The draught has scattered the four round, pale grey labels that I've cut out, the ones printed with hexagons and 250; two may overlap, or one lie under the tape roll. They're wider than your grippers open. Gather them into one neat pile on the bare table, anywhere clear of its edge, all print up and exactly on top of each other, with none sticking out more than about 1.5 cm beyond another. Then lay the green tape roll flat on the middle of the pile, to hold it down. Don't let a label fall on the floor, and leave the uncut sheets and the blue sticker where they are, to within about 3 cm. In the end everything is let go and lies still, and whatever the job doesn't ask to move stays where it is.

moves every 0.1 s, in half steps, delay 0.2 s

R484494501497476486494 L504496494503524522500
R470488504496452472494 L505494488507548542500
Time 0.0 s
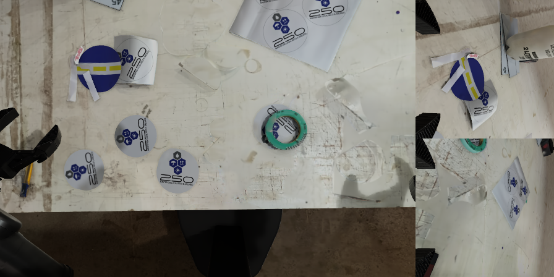C586 R614648242468559574592501538105e584622129 L392646270528559576593503464105e421635159

R444498508496442466484 L506510474505554550500
R424510509494444466486e572452497 L508524465505554550500
R408516510492442468479e575454507 L512534463505556548490
R410522508494440466485 L508536465505556550490
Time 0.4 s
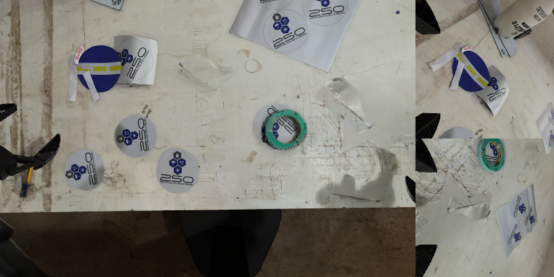C586 R606647243459568561574486565095e594617130 L395645267534564569571531437105e415631153

R410524508494440468480 L508536467505554550484
R410526508494442468486 L508536467505554550488
R410526508494442468480 L510538469505556550485
R410526510494440468485 L510538469505556550490
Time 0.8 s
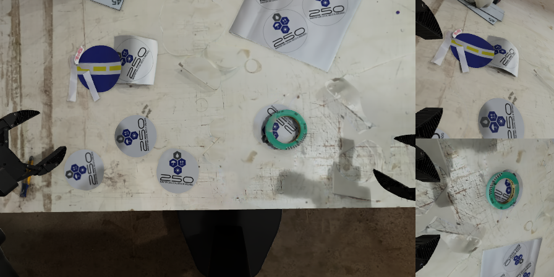C586 R589651246457581540537475590073e610609136 L397651261535573559525553419092e407623147

R415528511494440468481 L510536471505556550486
R416528509496440468487 L508536471505556548490
R418532509496442466492 L508536473505556548485
R430526506496454474500 L508536475505556550489
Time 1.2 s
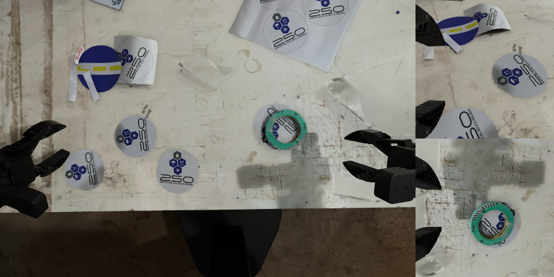C586 R572657248465591519491476597051e626599156 L399659255528582550469556423076e400616146

R456520503496462476500 L507518486504532528493
R458524509496456472500e463572580 L509518487504532528494
R445528513496446472500e439598586 L507530482507548544500
R447528513496442472500 L511528485507556548500
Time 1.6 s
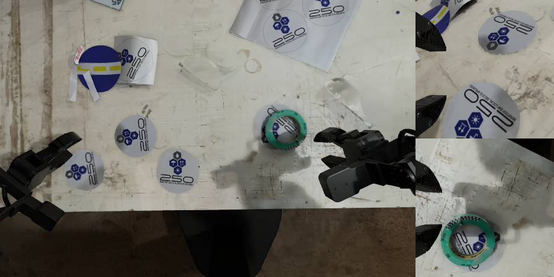C586 R561662249480598507456485589046e631593181 L400665251518588545432544442064e396614147

R469524512496444470500 L509524489507556548500
R485512509499468484500 L510516495509558548500e490484495
R492502506502492496500e502482526 L508512499509558548500e473456482
Re509478515 L508506494502534530500
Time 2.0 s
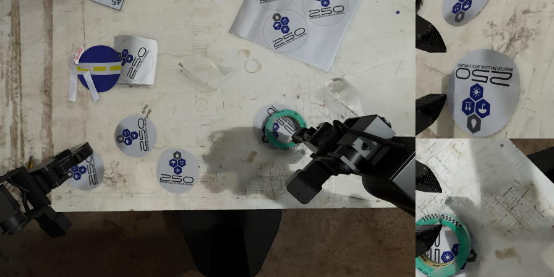C586 R553668250499600499425500566046e621607196 L401671248504589545404516477061e397615148

L512502493498510506500
hold
hold
hold
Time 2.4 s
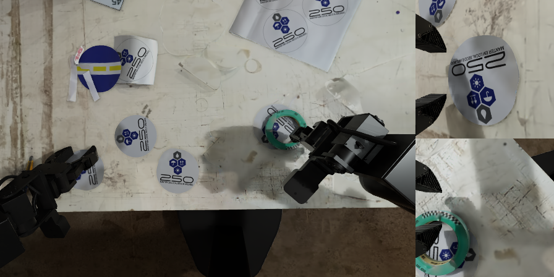C586 R553668251500600500424500565046e621606198 L402672247499588547400500497061e394610146

hold
R495506514 L485506517500492500500
R490512531 L474514534500486500500
R493522522 L486514525500490500500e483488517
R499526508e501490512 L499510508e482476501
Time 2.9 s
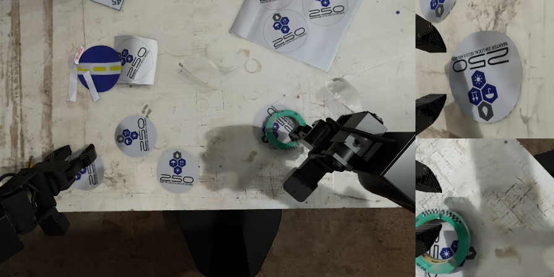C586 R552669252500600500424500564046e621606199 L400673250496588546400500493061e393610147

R500528500e505486510 L502514494
R506526502 L502512496
R504520502500500498470 L502508498
R504512502500500500470 L502506500
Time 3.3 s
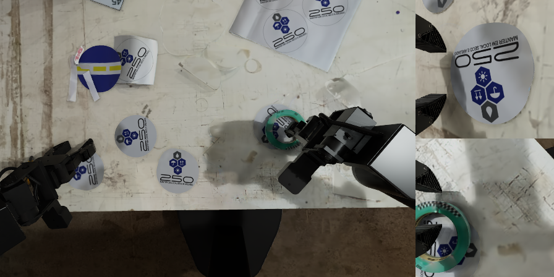C586 R551674254500600500423500564046e620606202 L398675252495588547401500490061e391609149

R500506500500500500462 L504506500
R502502498498500500476e505486510 L504506500e496490496
R516482495498500500481e518470503 L502508498e494490496
R531462490500500498481 L502508496
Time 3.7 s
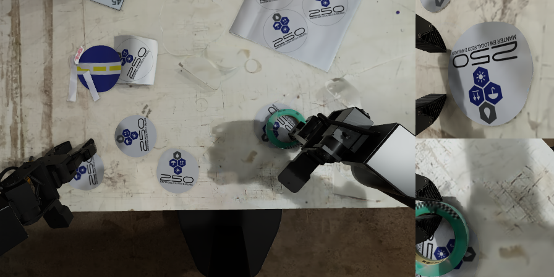C586 R551675254500600500423500564019e620605201 L398676252495588547401500490061e391609149

R567456482502500498481 L502508494
R596456472 L502508494
R618468465 L502508494
R618476461 L502508494
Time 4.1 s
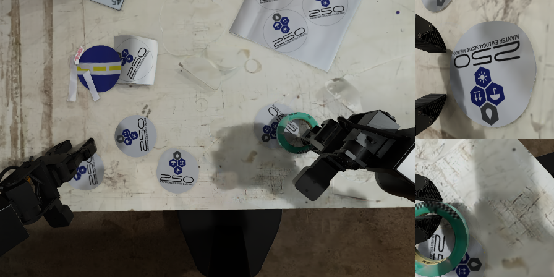C586 R560669250499600499423500564019e627594197 L398676253495588547401500490061e390607149

R610484461 L502508494
R598488466 L502508494
R574492473 L502508494
R561498480 L502508494
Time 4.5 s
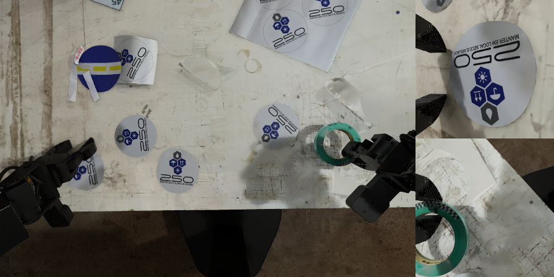C586 R582664243499600500423499564019e636571184 L398676253495588547401500490061e390607149

R531500488 L502508494
R514502495 L502508494
L502508494
L502508494
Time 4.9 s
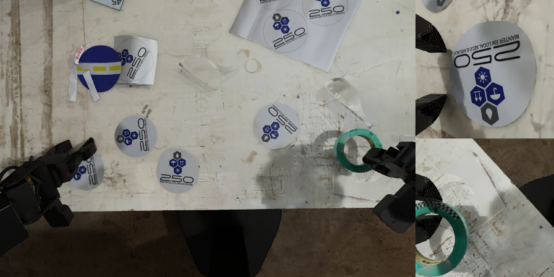C586 R591663240500600500423500564019e637561179 L398676253495588547401500490061e390607149

L502508494
L502508494
L502508494
L502508494
L503506486
L505502478
L510504465
L516504461
L521504453
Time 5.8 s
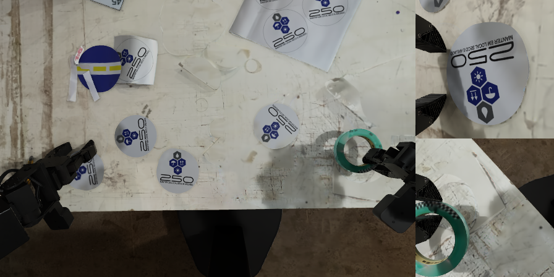C586 R591663240500600500423500564019e637561179 L399676250495588547401500490061e391607147

L522506442
L524506438
L524506438
L526506436e526470440
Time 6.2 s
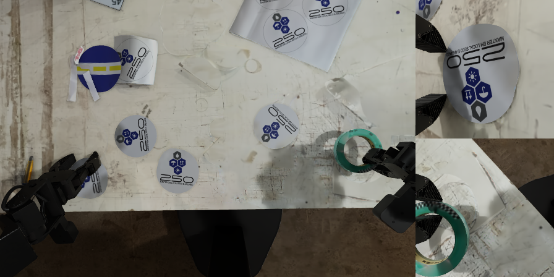C586 R591664240500600500423500564019e637561179 L402676241495588547401499490061e396606138

L526506436e528464440
L521504445
L517504455
L510490473
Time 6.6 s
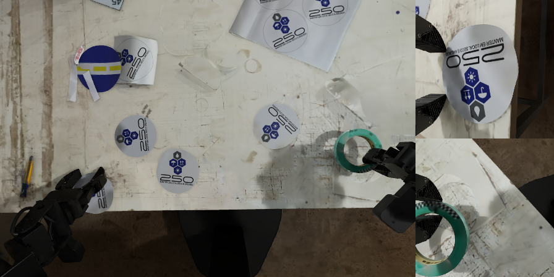C586 R591664240500600500423500564019e637561179 L406676231495588548401500490061e401601127

L505476488
L497466478506486476494
L493464458513472449494
L476476437510462443490
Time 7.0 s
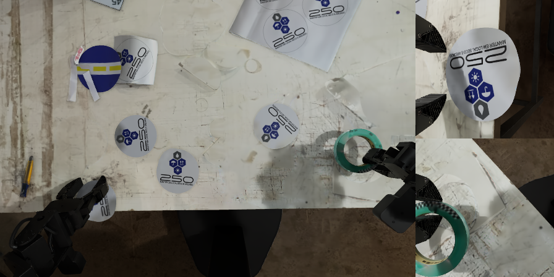C586 R591664240500600500423500564019e637561179 L409673226499588547401505489060e405598122

L472486436508460443493
L476494433508460443490e544456459
L478496433510462443492e530454470
L479502427508464443489
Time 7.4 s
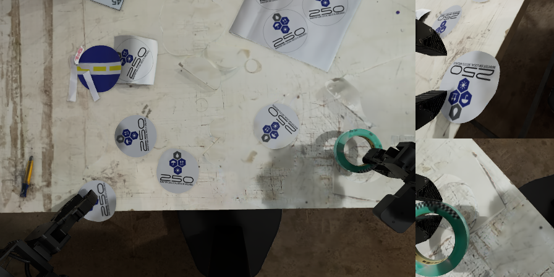C586 R591664240500600500423500564019e637561179 L408668215523579558417547469050e417591110

L480506431508462441492
L482512435508462439490
L484518435508462439493e484490503
L490516461504478466495e484488503
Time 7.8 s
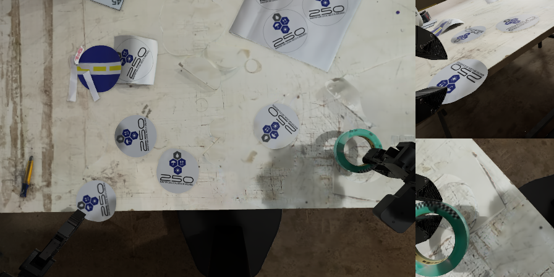C586 R591664240500600500423500564019e637561179 L404667202536560572455578457038e421586106

L497514480498494492500
hold
hold
hold
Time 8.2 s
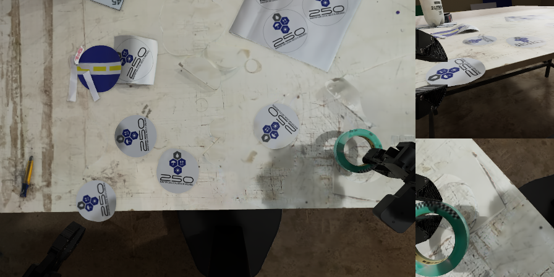C586 R591664240500600500423500564019e637561179 L402669196538550578478587455033e421586107

hold
L510514501516486493500
L518530501529472486500
L516538501533480484500
L509530509535494486500e478542525
L505518524520500493500e465518520
L516514529
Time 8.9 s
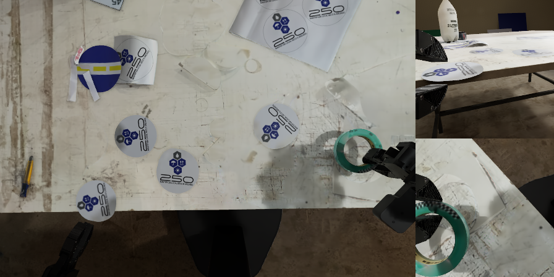C586 R591664240500600500423500564019e637561179 L405673196531529591490596473033e427594107

L509502523
L505500514
L500496506500500500468e482482499
L500488504500500500468e478472497
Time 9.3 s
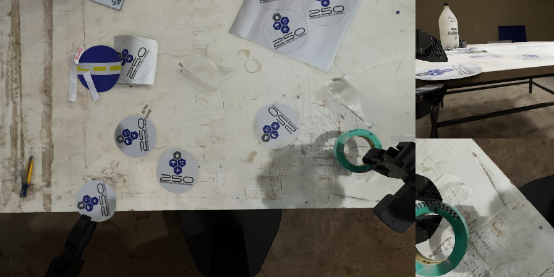C586 R591664240500600500423500564019e637561179 L406675201532524592492597477033e423596110

L504488498498502500478
L504486498
L500482498
L500478498
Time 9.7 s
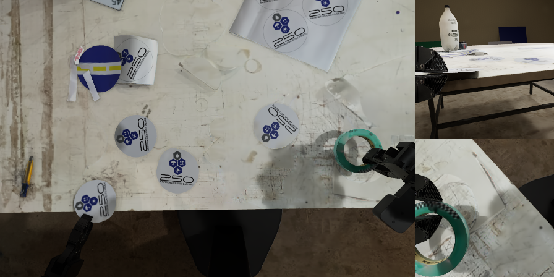C586 R591664240500600500423500564019e637561179 L407672202532524592492597478001e420592109

L534468534496506502500e488466495
L569458572494514504500e482466497
L603460578494520502500
L613468569494518504500
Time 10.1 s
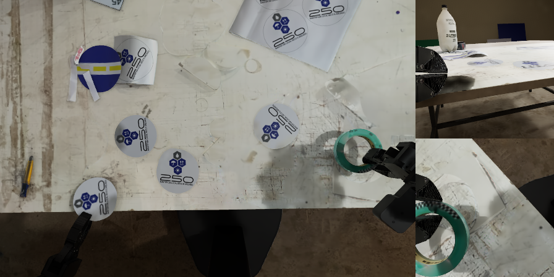C586 R591664240500600500423500564019e637561179 L410667206533527590490596475000e420588108

L618472565496516504500
L620474563496518502500e488504507
L624476560496518502500e477512513
L628480556496518502500
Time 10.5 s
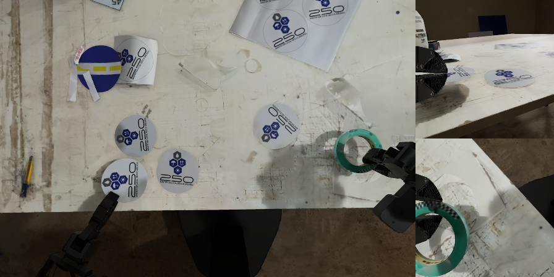C586 R591664240500600500423500564019e637561179 L433662220543533584483594472000e420588107

L628480554496518502500
L628478556496518502500
L630478556496518502500
L630478556496518502500e489582555
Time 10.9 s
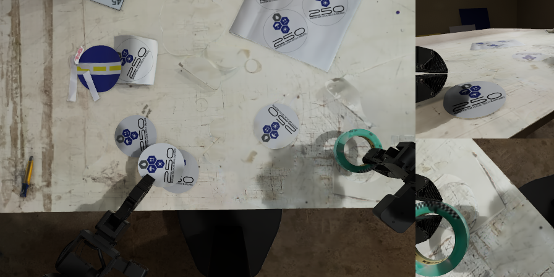C586 R591664240500600500423500564019e637561179 L458660231552539576476592469000e418595112

L630480554498518502500e496592566
L632480552498520502500
L632482552496518502500
L630482556496518502500
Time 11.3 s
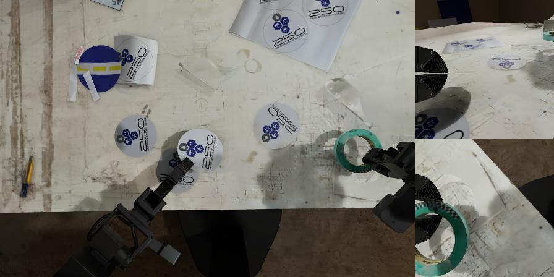C586 R591664240500600500423500564019e637561179 L483658242559545567469589468000e418611123

L632484554496518502500
L632486552498518502500
L621490544498516500500e541560614
L607494539496516502500e529544610
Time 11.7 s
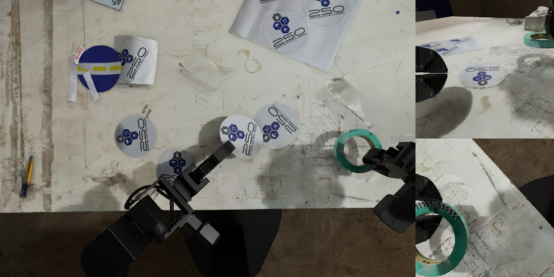C586 R591664240500600500423500564019e637561179 L509657252565550557461586468000e427631142

L580502527498514504500
L560504522500508502500
L529508510e500506536
L510502503e485500521
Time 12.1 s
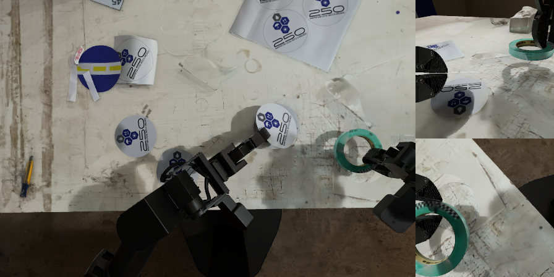C586 R591664240500600500423500564019e637561179 L528657259569553550457585470000e434639160

hold
hold
hold
hold
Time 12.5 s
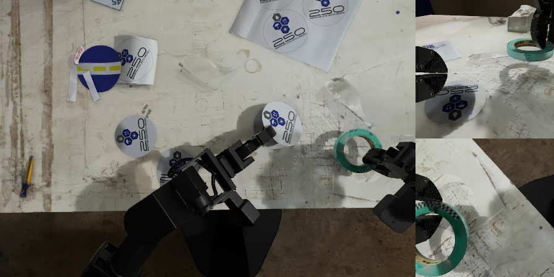C586 R591664240500600500423500564019e637561179 L530657260569553549456585470000e434640164

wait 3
L498514500
L498528500
L498528498
L498518498e475496514
L500510498498500500524e473496518
L500508498500502500524
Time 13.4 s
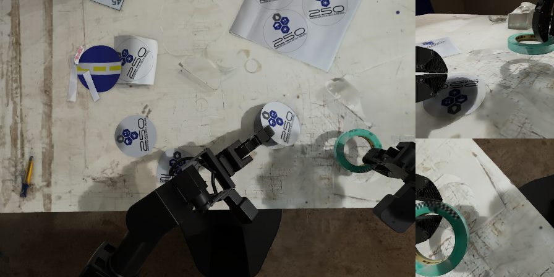C586 R591664240500600500423500564019e637561179 L530661260569553549457585470000e433639164

L498516496500502500519
L492530495500500500507
L489536491
L487540491
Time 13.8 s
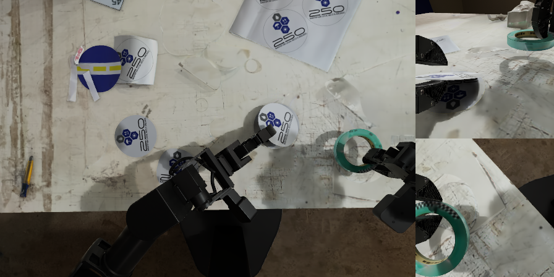C586 R591664240500600500423500564019e637561179 L530664260570552549457585470022e429639165

L483528489e476492496
L479520487e472490494
L477506479
L470498476
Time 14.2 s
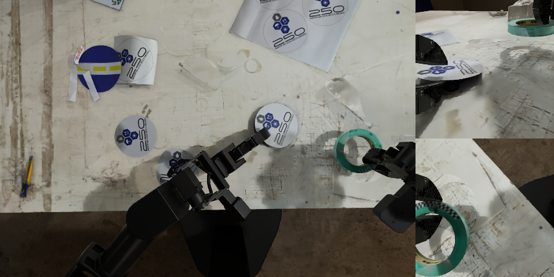C586 R591664240500600500423500564019e637561179 L527670258570553549457585470023e425637164

L439480482510518525506
L411466486519534549506
L396464499525538555518
L391482495525540555515
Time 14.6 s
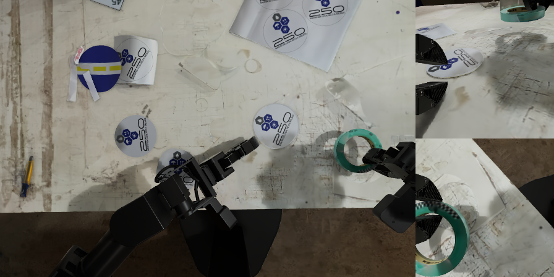C586 R591664240500600500423500564019e637561179 L517670252567560544444579477026e415633164

L387496495525540555524
L385502495524540557517
L399510494524540557515
L414514497523542555508
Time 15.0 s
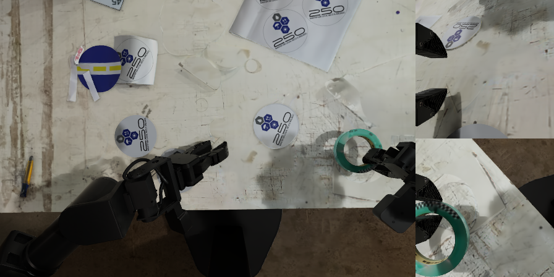C586 R591664240500600500423500564019e637561179 L494668250551578538415551510048e397621177

L444522496521542555500
L464524500524540557500
L492512499514524529500
L506500500502508506500
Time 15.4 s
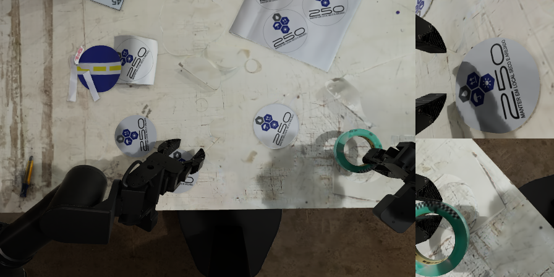C586 R591664240500600500423500564019e637561179 L477672249526588540409508541059e391614186

hold
hold
hold
hold
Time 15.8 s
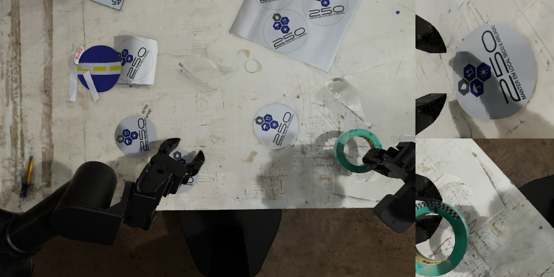C586 R591664240500600500423500564019e637561179 L477673249522589541412500548059e393615190

L502508500
L502518502
L502518498
L502512496
L498506492
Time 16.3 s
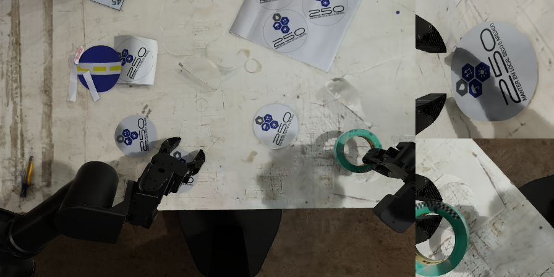C586 R591664240500600500423500564019e637561179 L477675249522588541412499548059e393616190

L495504486
L483502479
L476502473
L466500466
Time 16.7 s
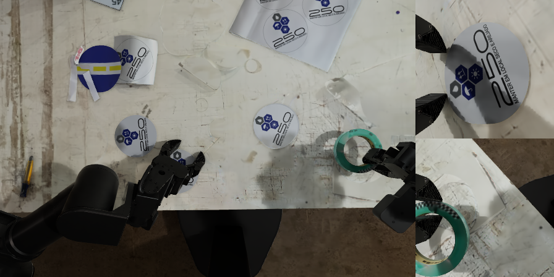C586 R591664240500600500423500564019e637561179 L477676247522588541412500548059e392615188

L459500458
L457502457
L459502454
L457502453
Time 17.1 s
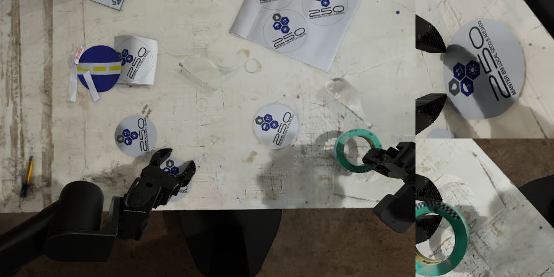C586 R591664240500600500423500564019e637561179 L470676241522588541412500548060e385606182

L457502453
L459502452
L459502452
L465502458
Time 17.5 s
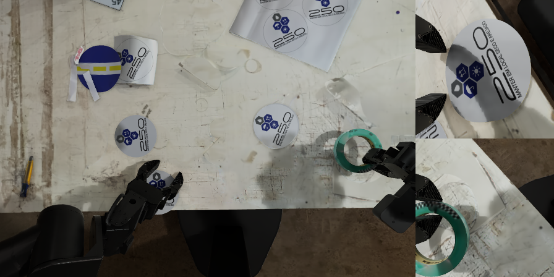C586 R591664240500600500423500564019e637561179 L461676233522588542412500548060e377589178

L474504462
L487490477
L495474488
L495466480498478476496
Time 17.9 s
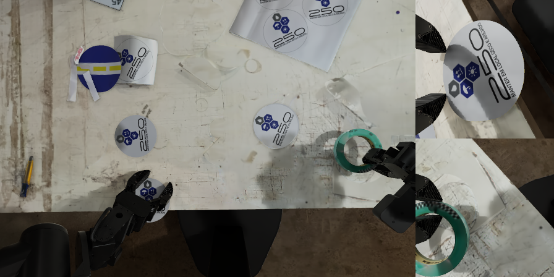C586 R591664240500600500423500564019e637561179 L455676226522588541412500548060e374571182

L488468467497454454500
L470480440491444446492e511426519
L460488432488440443494e504472498
L456496431488440443491
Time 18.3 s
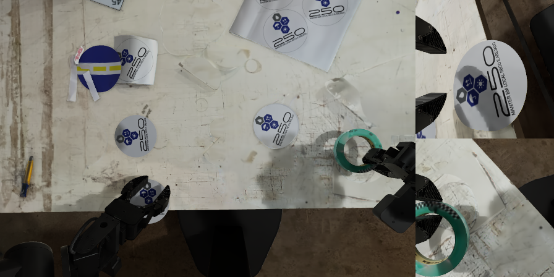C586 R591664240500600500423500564019e637561179 L456669223532583546407518532056e374558186

L456504431489442449493
L464508434489446451491
L468506438489448451494
L468506442491448450491
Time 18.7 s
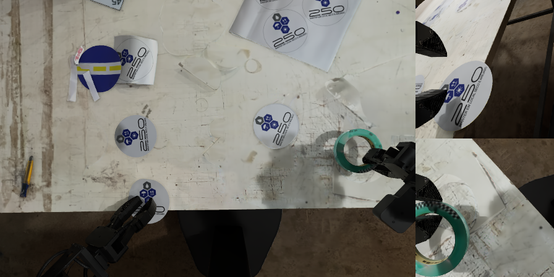C586 R591664240500600500423500564019e637561179 L449667213543569558419558492047e374560182

L470506444491446448494
L473510448491448448491
L475512453493446448494
L486508475498470470500
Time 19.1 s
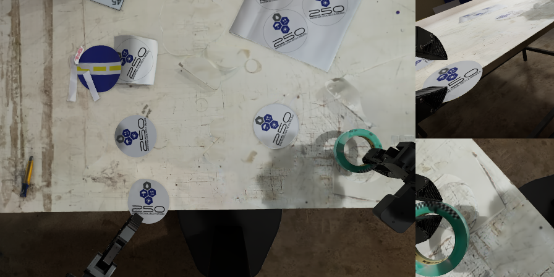C586 R591664240500600500423500564019e637561179 L443667201542556571455581463038e373569174

L500504496500494494500
hold
hold
hold
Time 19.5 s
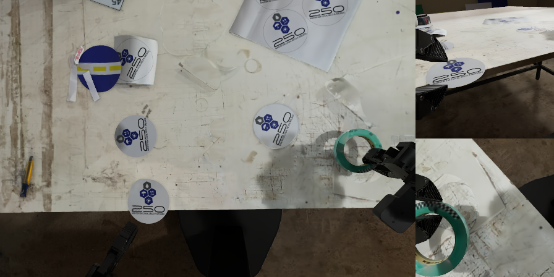C586 R591664240500600500423500564019e637561179 L440669197538550577478586455033e373573171

hold
L502514502516500493500
L504528500529500486500
L500536502533500486500
L501532508533500486500
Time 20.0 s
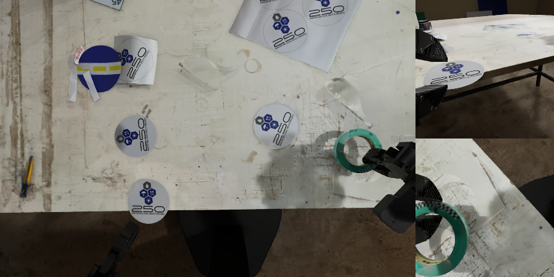C586 R591664240500600500423500564019e637561179 L441670197540543581482590462033e374577168

L505520520519500491500
L510510531
L510502525
L507500514
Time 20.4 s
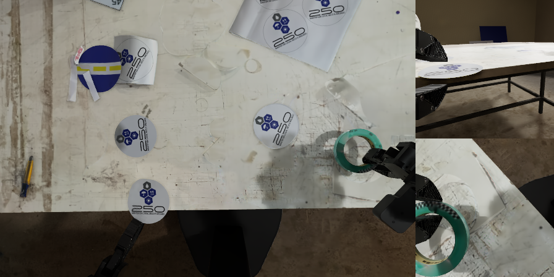C586 R591664240500600500423500564019e637561179 L442675199543525587489597478033e377589162

L502494504500500500467
L500488502500500500467
L498484500500500502478
L498484498
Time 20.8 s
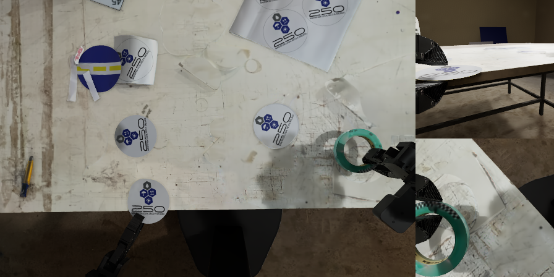C586 R591664240500600500423500564019e637561179 L444674202543524587490597478013e377589163

L498484496
L498480496
L526468536494508502500
L555456575492514504500
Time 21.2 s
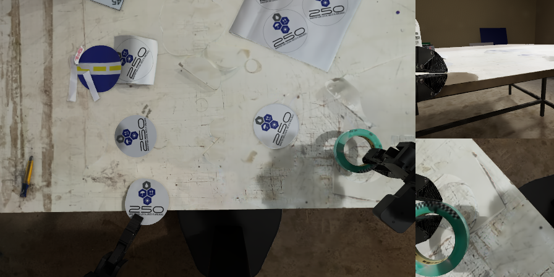C586 R591664240500600500423500564019e637561179 L443670202542524587489597479000e376586164

L576452591496516506500
L589462585494516506500
L597468580494514504500
L601470576496516504500
